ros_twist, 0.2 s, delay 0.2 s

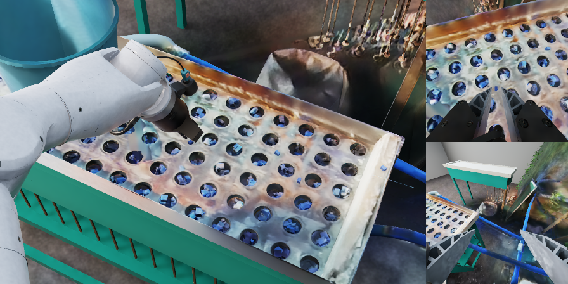R 554 -292 240, 78 22 -59, 29 -96 2, 82. L 598 301 40, 38 -17 -91, -41 -91 0, 17. Camera 3 2 865, 57 23 -79, 36 -93 -2

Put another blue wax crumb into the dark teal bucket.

right_twist: {linear: {x: 0.000, y: 0.000, z: 0.000}, angular: {x: 0.00, y: 0.00, z: 0.00}}
right_gripper: {position: 0.082}
left_twist: {linear: {x: 0.009, y: -0.002, z: -0.060}, angular: {x: -0.02, y: 0.05, z: -0.04}}
left_gripper: {position: 0.018}
